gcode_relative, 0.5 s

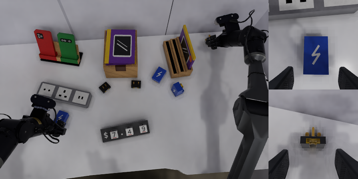R 597 -415 55, 54 12 -83, 21 -98 0, 60. L 289 235 60, 30 -11 -95, -38 -92 -1, 57. Camera 100 -34 799, 37 -3 -93, -7 -100 0

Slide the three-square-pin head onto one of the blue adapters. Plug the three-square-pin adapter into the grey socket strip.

T1 G91 G1 X8.9 Y3.2 Z-15.0 A-0.1 B0.3 C-0.5 S61.2
T2 G91 G1 X4.5 Y-1.7 Z-15.3 A0.0 B0.0 C0.0 S57.7
